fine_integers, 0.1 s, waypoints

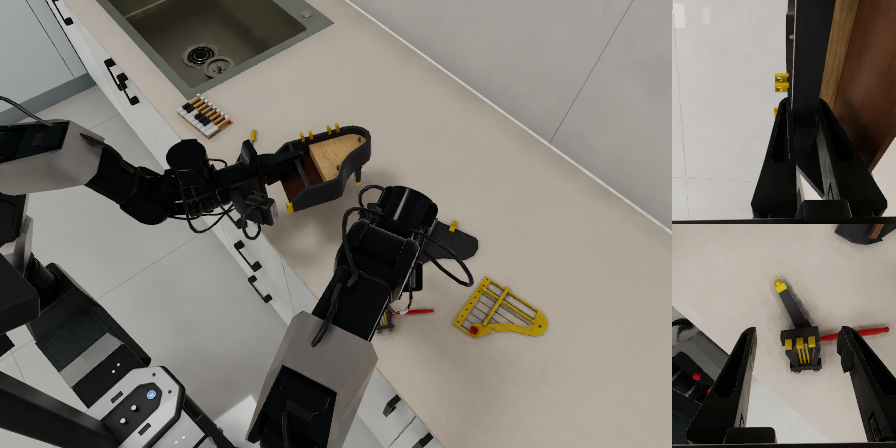R 370 -239 79, 29 18 -94, 59 -81 4, 51. L 441 -8 132, 91 -42 -2, -9 -15 -98, 14. Camera 96 -385 750, 40 33 -85, 63 -77 -1
37029,-23893,7910,-28688,-9504,-5214,5065,44125,-820,13227,-11487,14849,-16246,1441

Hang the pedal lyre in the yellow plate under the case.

36247,-24817,7658,-28995,-10997,-4595,5010,44121,-828,13227,-11501,14897,-16201,0
